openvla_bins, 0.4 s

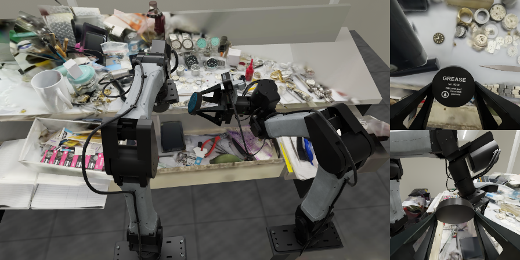R 15 -78 767, -99 -3 -11, -5 -76 65, 68. L -118 -92 871, -10 28 96, 97 -18 15, 70. Camera 812, 0 -64 -77

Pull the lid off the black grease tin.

128 128 128 128 128 128 70 128 128 128 128 128 128 221
